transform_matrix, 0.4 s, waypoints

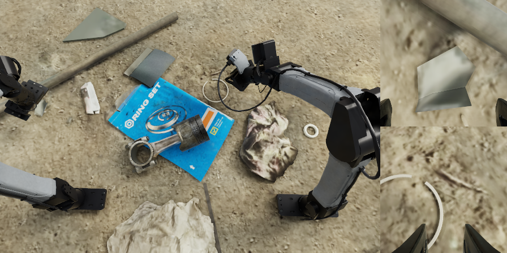R 475 -146 59, 39 51 -76, 78 -62 -1, 33. L 336 609 65, 13 40 -91, 94 -35 -2, 89. Camera 61 0 725, 29 1 -96, 3 -100 -1
right matrix: 0.478 0.784 0.395 0.475 0.595 -0.620 0.511 -0.146 0.646 -0.009 -0.764 0.059; gripper: 0.033
left matrix: 0.325 0.936 0.133 0.336 0.849 -0.351 0.396 0.609 0.417 -0.015 -0.909 0.065; gripper: 0.089

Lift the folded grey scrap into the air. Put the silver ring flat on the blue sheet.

right matrix: 0.480 0.785 0.391 0.484 0.599 -0.620 0.508 -0.127 0.641 -0.009 -0.768 0.007; gripper: 0.032
left matrix: 0.354 0.924 0.147 0.339 0.839 -0.383 0.386 0.620 0.413 -0.013 -0.911 0.010
